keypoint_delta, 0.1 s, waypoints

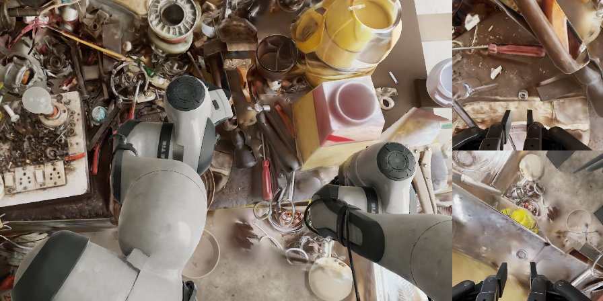R 279 1150 176, -4 100 5, -81 0 -58, 32. L -83 1133 281, -3 100 3, 92 4 -39, 24. Camera 1212, 0 98 21, 100 0 0

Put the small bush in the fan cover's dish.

R500499500500500499500501500 L504512514509498492501501496
